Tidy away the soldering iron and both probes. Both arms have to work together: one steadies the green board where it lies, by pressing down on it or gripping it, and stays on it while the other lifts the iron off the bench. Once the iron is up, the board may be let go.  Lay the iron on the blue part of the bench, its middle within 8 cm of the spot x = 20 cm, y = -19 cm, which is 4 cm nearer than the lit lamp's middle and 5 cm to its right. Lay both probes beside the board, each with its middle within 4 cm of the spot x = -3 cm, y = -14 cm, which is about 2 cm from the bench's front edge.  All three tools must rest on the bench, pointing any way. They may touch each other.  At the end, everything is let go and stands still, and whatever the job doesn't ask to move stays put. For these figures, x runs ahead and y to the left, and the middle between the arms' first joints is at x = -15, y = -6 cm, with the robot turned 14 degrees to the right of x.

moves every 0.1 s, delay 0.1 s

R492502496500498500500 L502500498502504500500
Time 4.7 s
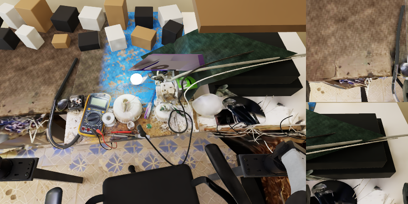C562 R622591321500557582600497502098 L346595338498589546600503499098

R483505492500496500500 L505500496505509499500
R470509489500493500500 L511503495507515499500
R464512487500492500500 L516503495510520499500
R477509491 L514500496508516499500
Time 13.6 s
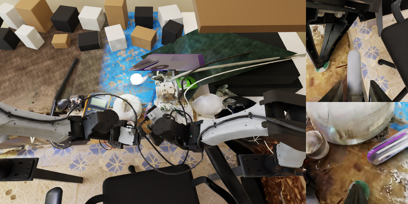C562 R494667312440568542566513574000 L485668301575566509485530406029

R504509500500501499500 L509495504500498497500
R504509500 L507497504
R505510499 L505499503
R506511500 L504500503500498499500
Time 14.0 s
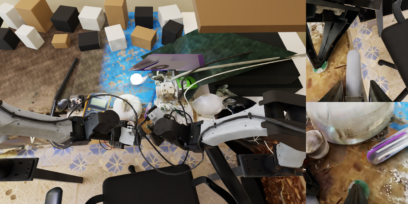C562 R495668312440568542566514574000 L486669301576564509486530406029

R506510501 L502501502
R506510501500502497500 L502500502
R505510501500502497500 L502499503
R505510501500502497500 L502499503
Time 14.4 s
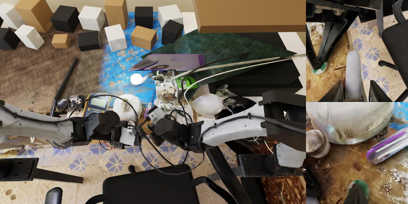C562 R495668312439568542566514574000 L486669301576565510486530406029

R505510501500502497500 L502498503
R505510501500502497500 L502498503
R505510501500502497500 L502498503
R505510501500502497500 L502498503
R505510501500502498500 L502498503
R505509500 L502498503
R504509500 L502498502
R504509500 L502498502
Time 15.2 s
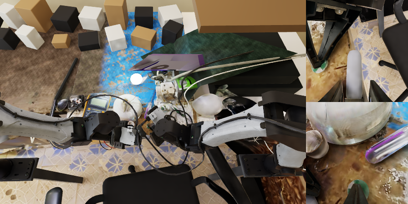C562 R495668312440567543567514573000 L486669301575565510487530405029

R504509500 L503498502
R504509500 L503498501
R504509500 L503497501
R504509500 L503496502
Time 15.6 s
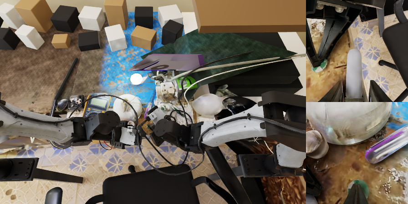C562 R495668312440567544568513573000 L486670301575565510488530405029

R504509500 L503496501
R504509500 L503496501
R504509499 L504494502502501499500
R504509499 L505493503504501498500
R504509499 L506492503504502498493
R504509499 L506492503504502498493
R504509499 L506492502503502497474
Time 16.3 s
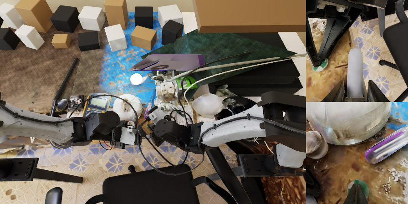C562 R495668312440567544568513572000 L486670301575565511488530405023

R504509499 L506492502503502497477
R504509500 L505492504503501498486
R504509500 L505493504503501498485
R504509499 L505493504503501498485
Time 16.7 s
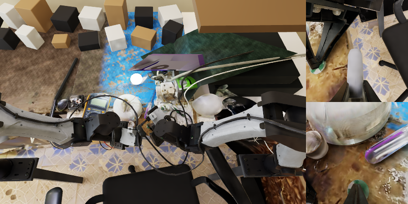C562 R495668312440567544568513572000 L486670300576565510487530406015

R504509499499499497500 L506477504504501495490
R504509499499499497500 L508462504505501492490
R504509499 L508459505505501491490
R504509499 L498449506504503492490
R504509499 L487445507504505495490
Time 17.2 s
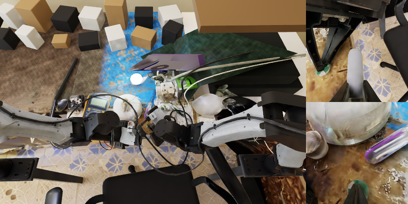C562 R495668312440567544568513572000 L486665301577563511488532406015

R504509498 L483449506503506496490
R504509498 L484450514503508494490
R504509498 L485454517503509494490
R504509499 L485454520503510494490
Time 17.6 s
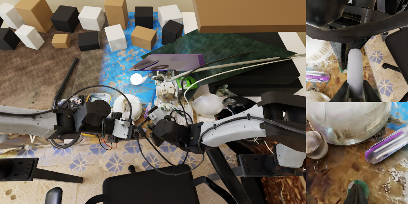C562 R495668312440567544568513572000 L481654305578562509485532407015

R504509499 L492458513503509493490
R499496500499499500500 L497455514504511491490
R493483500500499502500 L499453518504511491490
R487470501500499505500 L499448525505511490490
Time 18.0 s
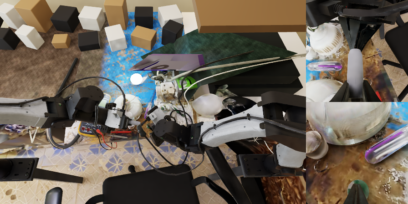C562 R495668312440567544568513572000 L477650311577564504480530407015

R482457503501499508500 L500442527506512488490
R488468502501500506500 L500446530506514488490
R492479500501500505500 L499452534505516489490
R496487500501500504500 L499458536505516490490
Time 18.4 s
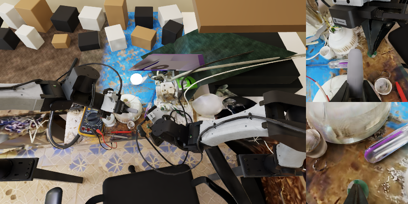C562 R495668312443570543568511572000 L475640322580560500475532408015

R496487501501500504500 L503474537504518493490
R496487501501500504500 L505487536503519495490
R496487500501500504500 L507491535504519494490
R496487500501500504500 L510495533505518493490
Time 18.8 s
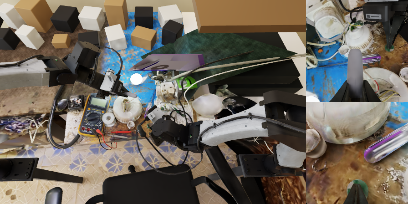C562 R495668313443570544568511572000 L475640336578561489464529411015

R496487500501500504500 L514497532506518493490
R495487500500500504500 L515501529505518493490
R495487500500499504500 L517507526505517494490
R495487500500499504500 L518512523506515494490
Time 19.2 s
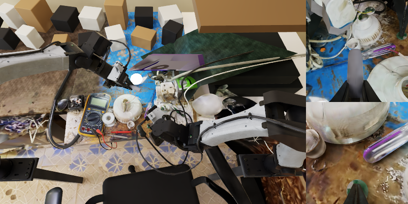C562 R495668313443569544569511572000 L480646346575563478452528417015

R495487500501499504500 L519514522506514494490
R495487500501499504500 L520517517506513494490
R496487500500499504500 L521516513506512494490
R496487500500499504500 L519513509506511494490
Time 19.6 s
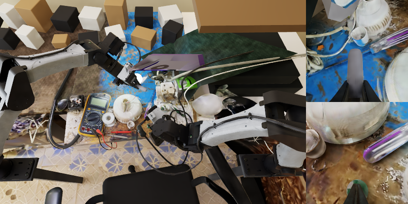C562 R495668313443569544569511572000 L486657352571565473443530423015

R495487500500499504500 L513510503504508495490
R495487500500499504500 L507506499502505495490
R495487500500499504500 L504503496500504496490
R495487500500499504500 L504503495499503497490
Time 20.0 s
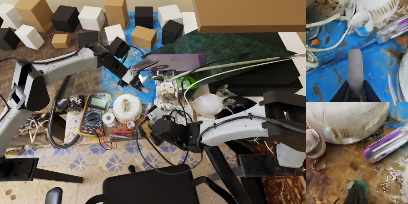C562 R495668313443569544569511572000 L488662354571565472441532426015

R495487500501499504500 L503507493498503498490
R496487500500499504500 L502508493498503498490
R496488500500499503500 L502508493498503498490
R496488500500499503500 L501509493497502499490
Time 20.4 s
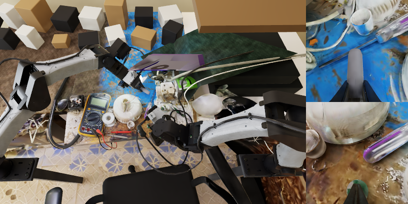C562 R495668313443569544569511572000 L489664353571565472441532426015

R495488500500499503500 L500511493497502500490
R495488500500499503500 L500510492497502500490
R496488500500499503500 L500507493497502499490
R495488500500499503500 L500504494498502499490
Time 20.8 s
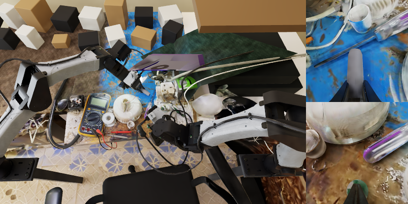C562 R495668313443569544569511572000 L489666353570565471440531426015

R496488500500499503500 L500503494498502499490
R495488499500499503500 L500503494498502499490
R495488500500499503500 L500503494498502499490
R496488500500499503500 L500503495498502499490
R496488500500499503500 L500503495498502498490
R495488500500499503500 L500502495498502498490
R496488500500499503500 L500501495498502498490
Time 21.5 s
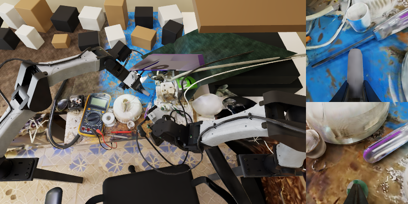C562 R495668313443569544569511572000 L489667353570566471440530426015

R496488500500499503500 L501499495498502498490
R496488500500499503500 L501499496498502498490
R495488500500499503500 L501499496498502498490
R495488499500499503500 L501499496498502498490
R495488499500499503500 L501498496498502498490
R496488500500499503500 L501497496498502498490
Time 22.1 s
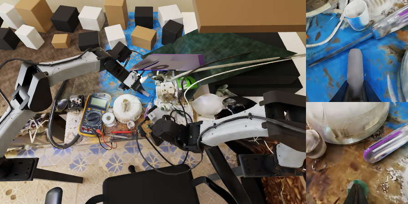C562 R495668313443569544569511572000 L488668352569566471440530426015

R496488500500499503500 L501496496499502498490
R496488500500499503500 L501496497499502498490
R496488500501499503500 L501496497499502498490
R495473500501499507500 L502498496499502498490
R495460500502500510500 L502501496499502498490
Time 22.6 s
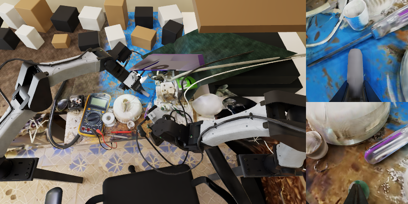C562 R495666312441568544568512572000 L488668352569566470440530426015

R494460501502500510500 L502502496499502498490
R499458499501500506500 L501503496
R505459496 L501502496
R507453495500500501500 L501503496
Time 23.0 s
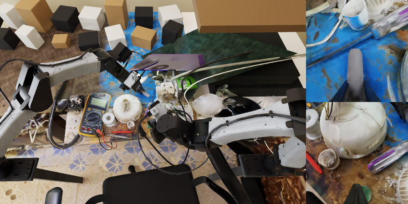C562 R497656312439566544568514572000 L489669352570565470440530426015

R501456496501500503500 L500503495
R504459491501500504536 L500503496498501499514
R510462486501500504536 L500503496498501499514
R517461482501500503521 L500503496498501499512
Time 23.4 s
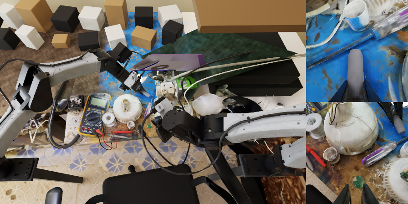C562 R501645309440567543567514573035 L489668352571564470440531426027

R524466481501501502540 L500491497501501499500
R529474480500502500540 L501477499503501497500
R530479480500502500519 L503465501505501495500
R530480480500502501524 L498458507505500495500
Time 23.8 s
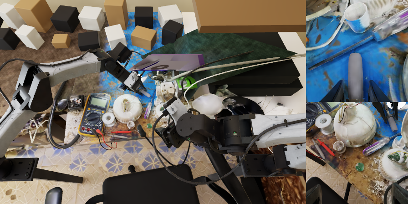C562 R510636302440568542566514574074 L489668352571564470440531426028

R530481479501502502523 L493450513505500496500
R529483479501502501511 L489445518506499496500
R529490479501503501500 L487437520507496496500
R530496480500503501500 L480435518506492498500
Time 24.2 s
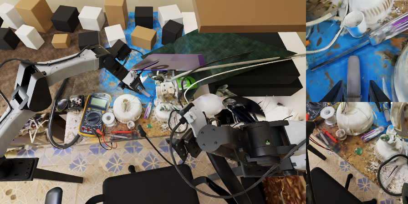C562 R521631294439568541565513575097 L487663353569565469440529425028

R521509487501504500500 L475432509505489501500
R510516494501504500500 L471435498504487504500
R503520499501504499500 L474447495502487505500
R501513500501503499500 L475458488502487506510
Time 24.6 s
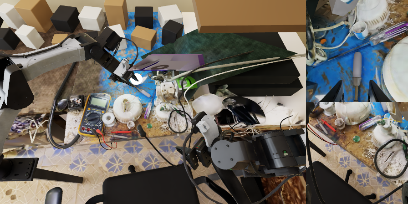C562 R526634290440569541566514573097 L479647352569569477446528421028

R500508501 L475466481501487507510
R498503501 L475469476501488508505
R498503501 L479470471501488508506
R498503501 L482473466502488509506
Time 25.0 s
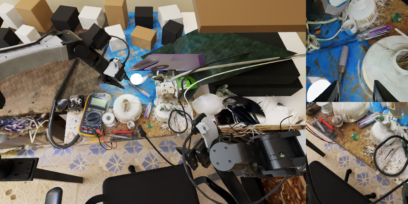C562 R527635290441569542567513573097 L471642344564575483452521415040

R498503501 L483478468501489508500
R498503501 L485484468501488509506
R499502500 L485489467501487509506
L487491467501487509500
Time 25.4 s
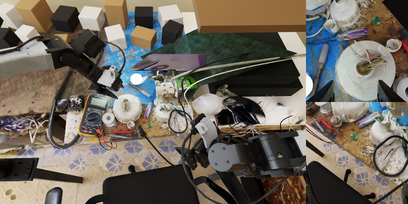C562 R526636290442569543568512573097 L466641331556582487458515411048

L490495466500487509500
L493498467500487509500
L494500472500488509500
L498506475500488509500
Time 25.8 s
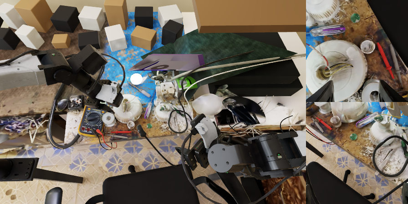C562 R526636290442569543568512572097 L465644318547588489463508407048

L500511476501488509500
L500516474500488509500
L500510483501490506500
L501512488500490506500
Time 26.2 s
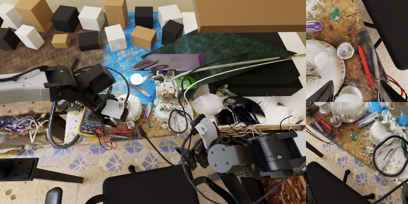C562 R526636290442569543568512572097 L465650308538592490469503405048

L502516491500491506500
L503520490500492507500
L502522490500493507500
L501517494500494505500
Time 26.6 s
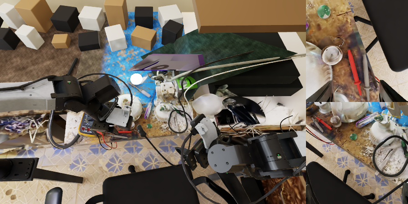C562 R526636290442569543568512572097 L467655303533594491475500403048

L499513498501495503500
L498512500501496503500
L497513501501497503500
L498513501501498503500
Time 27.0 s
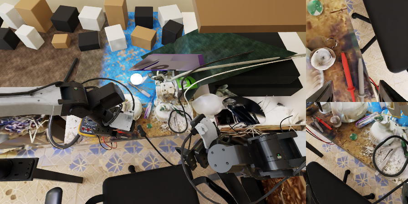C562 R526636290442569543568512572097 L468658302532595492478499403048

L497513500501498503500
L498512500501498502500
L498511500
L497508501
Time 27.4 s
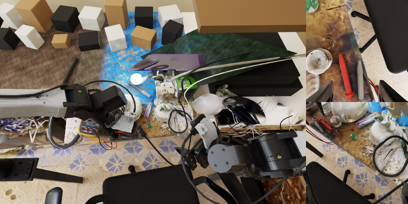C562 R526636290442569543568512572097 L468661302531595492478499402048

L496505501
L497503501
L497503501
L497503501
L497503502
L497502502
L497502502
L497502502
L497502502
L497502502
L497502502
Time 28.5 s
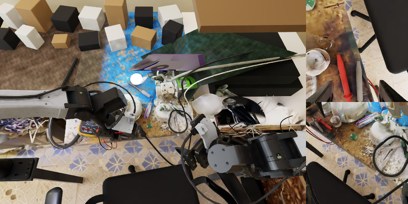C562 R526636290442569543568512572097 L467662302530595492479499402048

L498501502
hold
hold
hold
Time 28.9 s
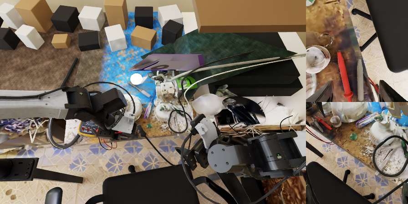C562 R526636290442569543568512572097 L467662302529595493479499402048

hold
L502505501
L503511501
L501511500
L498515499
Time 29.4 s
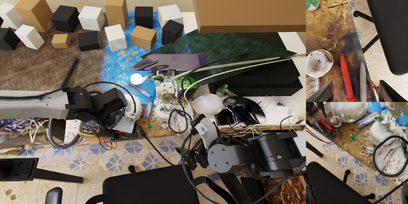C562 R526636290442569543568512572097 L468664303531595494480500402048

L499514499
L499514499
L498513499
L498512499
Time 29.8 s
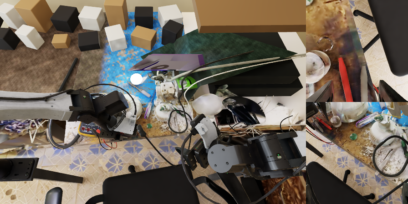C562 R526636290442569543568512572097 L468667303531595494480500402048

L499512499
L499512499
L498510499
L498507499
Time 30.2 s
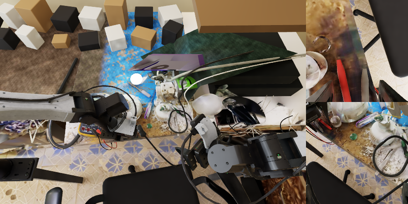C562 R526636290442569543568512572097 L468670303531595494480500402048

L499505499
L499504499
L499504499
L499504499
L499504499
L499504499
L499504499
L499503499
hold
